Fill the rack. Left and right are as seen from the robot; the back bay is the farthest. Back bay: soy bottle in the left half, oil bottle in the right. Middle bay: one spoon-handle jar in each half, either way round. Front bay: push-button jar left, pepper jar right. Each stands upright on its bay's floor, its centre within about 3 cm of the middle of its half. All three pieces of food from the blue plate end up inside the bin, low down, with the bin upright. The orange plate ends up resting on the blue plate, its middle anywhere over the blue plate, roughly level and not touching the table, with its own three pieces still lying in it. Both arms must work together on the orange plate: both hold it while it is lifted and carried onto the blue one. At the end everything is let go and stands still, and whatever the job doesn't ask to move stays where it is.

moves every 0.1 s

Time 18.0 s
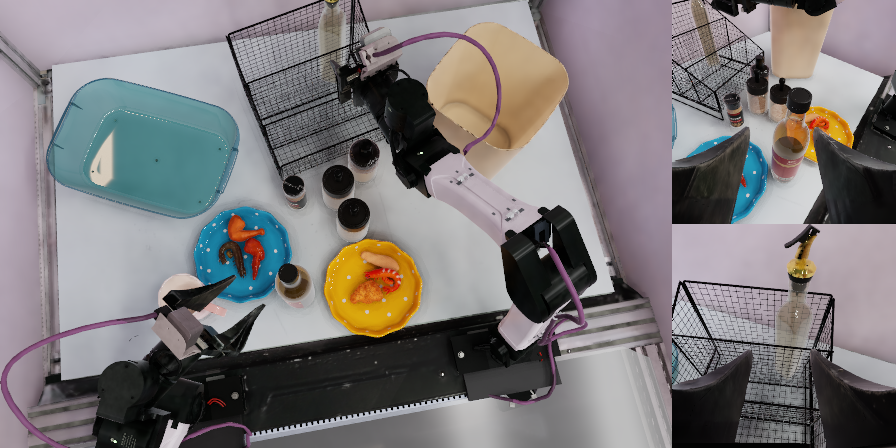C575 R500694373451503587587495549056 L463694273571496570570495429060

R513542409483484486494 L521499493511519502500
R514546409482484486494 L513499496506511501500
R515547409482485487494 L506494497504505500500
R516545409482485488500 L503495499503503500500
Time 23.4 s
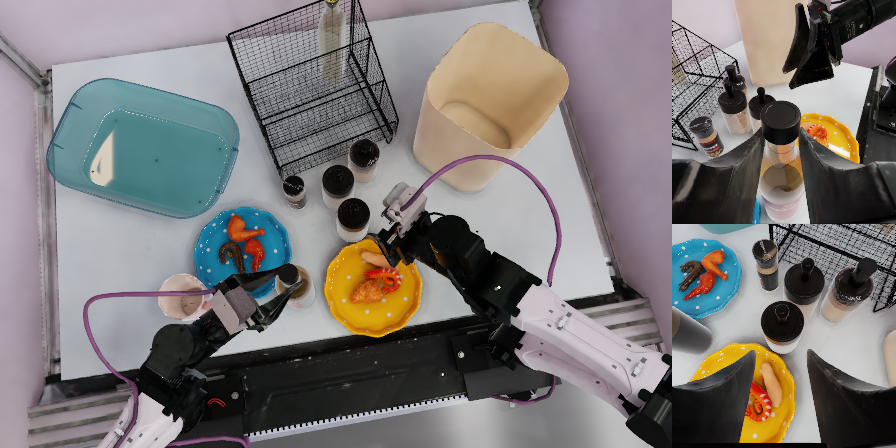C575 R513717307430543558564500577049 L479704282580492560560501420031

L501502499500500500470
L501502499500500500470
L499465498507500496490
L497430497515500491490
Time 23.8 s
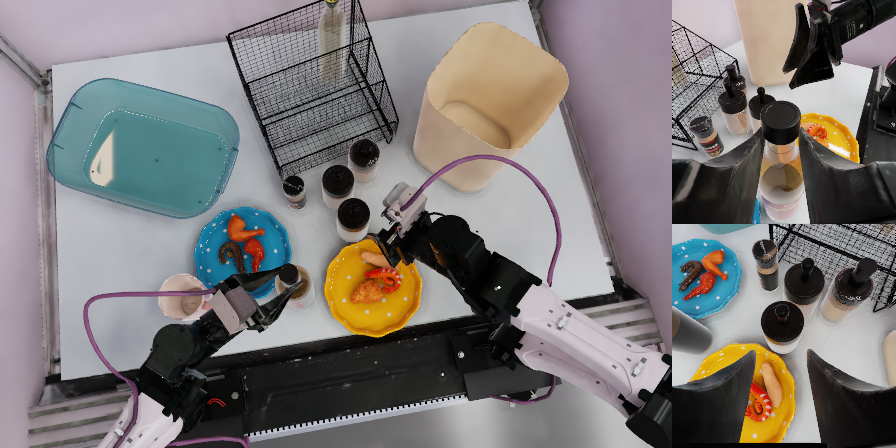C575 R513717307430543558564500577049 L479704282580493560560501420031

L498422497511500494490
L499419497507500496490
L500426496503501499490
L499442497497500502490
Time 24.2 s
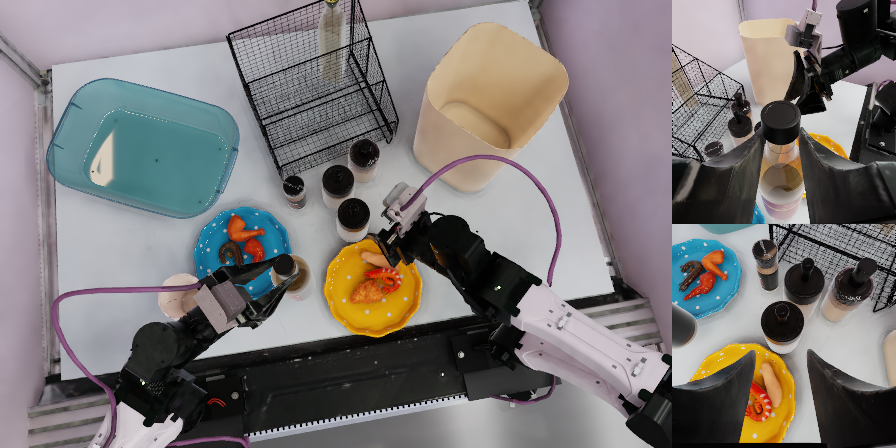C575 R513717307430543558564500577049 L479683282579489560560503420031

L499459498495500503490
L500471500494500504490
L500476500498500501490
L499474499503500498490
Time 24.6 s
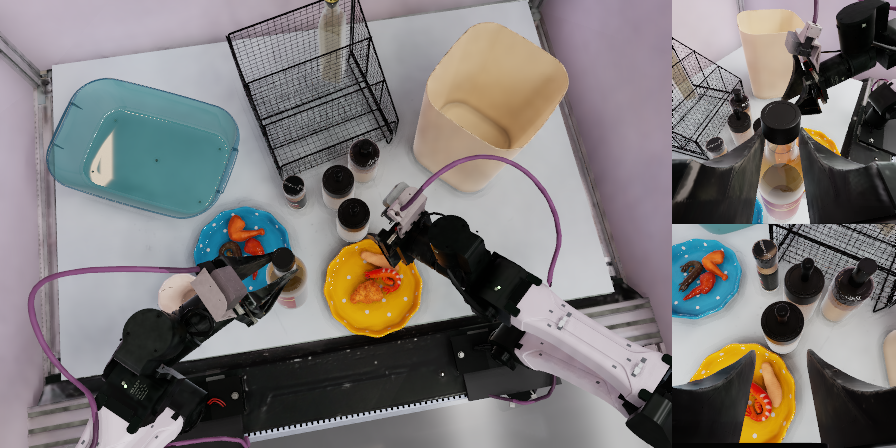C575 R513717307430543558564500577049 L480679282580500560560498420031

L499473498507500496490
L499470497509500495490
L499468498509500494490
L499468498509500494490
L499468498509500494490
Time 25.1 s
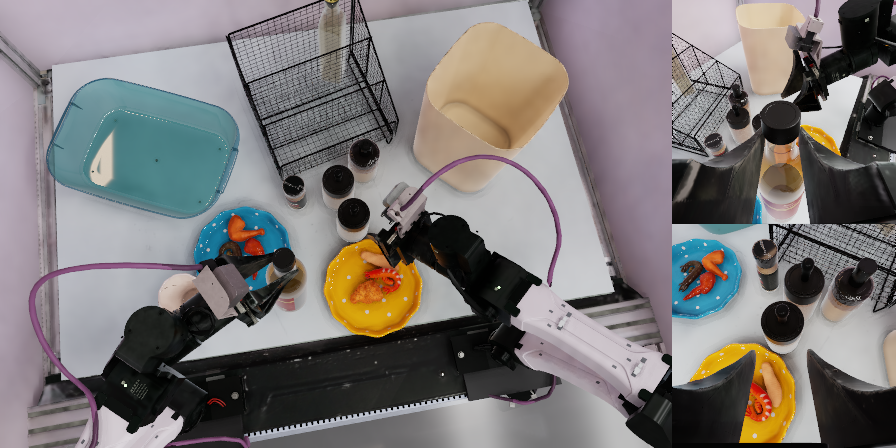C575 R513717307430543558564500577049 L480679282580501560560498420031

L499468498509500494490
L499470498509500495490
L499477498508500496490
L499485499506500497490
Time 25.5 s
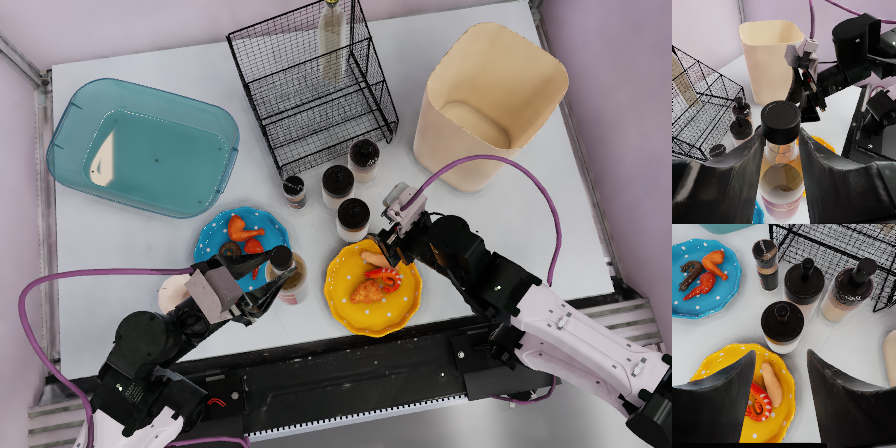C575 R513717307430543558564500577049 L480673282580495560560500420031

L500492499503500498490
L500498500
hold
hold
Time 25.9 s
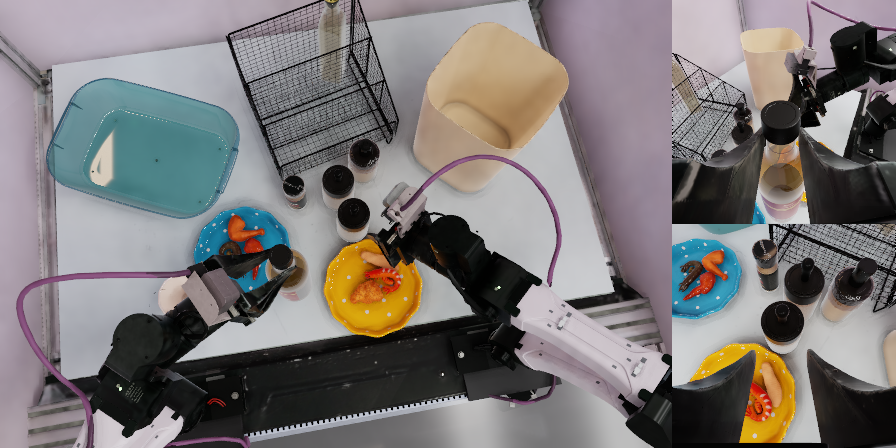C575 R513717307430543558564500577049 L480672282580493560560501420031

L500502500
L500503500
L500503500
L500502500
L500502500
L500502500
L500503500
L495491516503494499490
L490479532506488498490
L487471554507482498490
